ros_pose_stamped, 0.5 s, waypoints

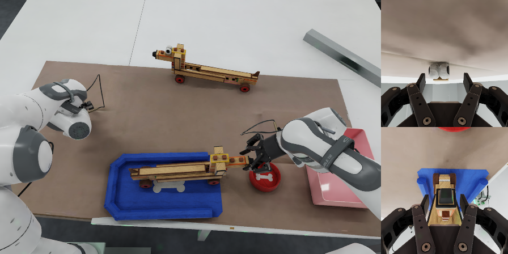R 361 -194 147, -9 60 -80, -99 -13 1, 59. L 633 559 32, 68 46 -57, -56 83 0, 70. Camera 0 -1 975, 51 1 -86, 6 -100 2
right_pose: {position: {x: 0.3607, y: -0.1937, z: 0.1474}, orientation: {x: -0.712, y: 0.626, z: 0.243, w: 0.206}}
right_gripper: {position: 0.0590}
left_pose: {position: {x: 0.6330, y: 0.5589, z: 0.0315}, orientation: {x: -0.258, y: 0.848, z: 0.135, w: 0.443}}
left_gripper: {position: 0.0697}

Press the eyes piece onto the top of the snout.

right_pose: {position: {x: 0.3595, y: -0.1915, z: 0.1352}, orientation: {x: -0.712, y: 0.628, z: 0.235, w: 0.209}}
right_gripper: {position: 0.0595}
left_pose: {position: {x: 0.6483, y: 0.5623, z: 0.0169}, orientation: {x: -0.262, y: 0.844, z: 0.135, w: 0.448}}
left_gripper: {position: 0.0701}
